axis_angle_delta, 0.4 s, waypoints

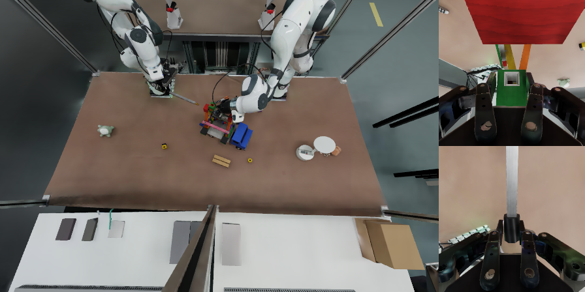R 237 -340 284, 0 -1 -100, 91 -41 0, 24. L 380 -9 285, -32 -63 -71, 90 -43 -1, 40. Camera 877 25 1053, -31 0 -95, -2 100 0

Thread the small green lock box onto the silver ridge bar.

right position: 0.0 0.0 0.0; rotation: 0.70 -0.47 0.55 0.1; gripper: 0.0
left position: 0.5 -0.6 -0.2; rotation: -0.24 -0.69 0.68 1.4; gripper: 0.0
